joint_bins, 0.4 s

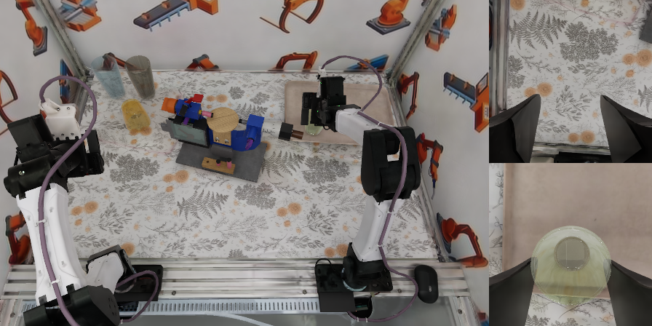R joints 7 113 75 -7 5 5, 497 -253 70, 70 0 -71, 0 -100 0, 74. L joints 23 54 61 -53 12 14, 238 376 234, 71 6 -71, 9 -100 1, 66. Camera -172 7 954, 49 -2 -87, -1 -100 2

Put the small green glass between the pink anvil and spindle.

128 115 149 93 127 131 86 125 118 133 122 165 88 235
